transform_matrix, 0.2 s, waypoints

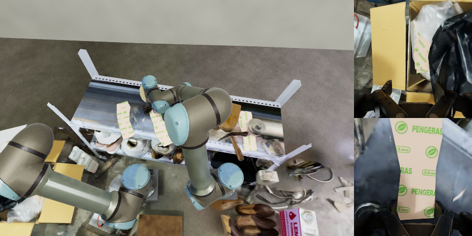R 442 163 544, 0 0 -100, -38 93 0, 76. L 94 900 450, 0 -1 -100, 1 100 -1, 87. Camera -174 44 1605, 48 -2 -88, -1 -100 2
right matrix: -0.926 -0.378 0.002 0.442 -0.378 0.926 0.001 0.163 -0.002 0.001 -1.000 0.544; gripper: 0.076
left matrix: -1.000 0.006 -0.004 0.094 0.006 1.000 -0.006 0.900 0.004 -0.006 -1.000 0.450; gripper: 0.087

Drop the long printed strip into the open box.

right matrix: -0.926 -0.378 0.003 0.442 -0.378 0.926 0.002 0.163 -0.003 0.001 -1.000 0.544; gripper: 0.067
left matrix: -1.000 0.007 -0.004 0.094 0.007 1.000 -0.006 0.900 0.004 -0.006 -1.000 0.450; gripper: 0.084
